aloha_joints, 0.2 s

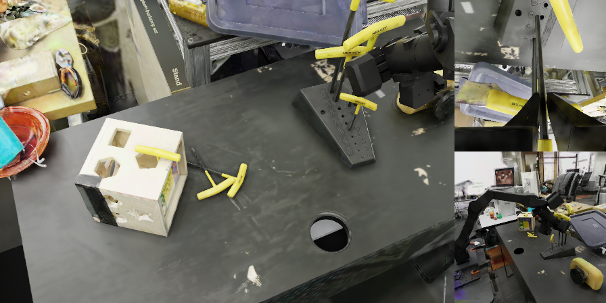R joints -30 128 115 -41 -23 152, 528 -222 183, 67 8 -74, -11 99 0, 5. Camera 95 264 783, 51 -24 -83, -42 -91 0
[-0.520, 2.233, 2.007, -0.714, -0.409, 2.648, 0.06]

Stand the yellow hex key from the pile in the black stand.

[-0.515, 2.232, 2.003, -0.701, -0.407, 2.652, 0.00]
